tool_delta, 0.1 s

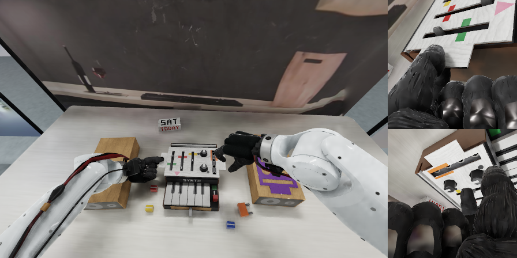R 98 440 251, -36 90 -24, 41 -7 -91, 23, tips -4 -125 183, -9 -164 182, -4 -125 121, 9 -128 111, 20 -126 100. L -123 524 330, 68 -8 73, 17 98 -5, 0, tips 12 134 178, 3 155 177, 1 124 124, 13 124 111, 23 124 101. Camera 613, -1 74 67, 100 1 0

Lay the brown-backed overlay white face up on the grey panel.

R500500500500500500503t500500500i501501500 L500509499500500500499t500500500i500500500
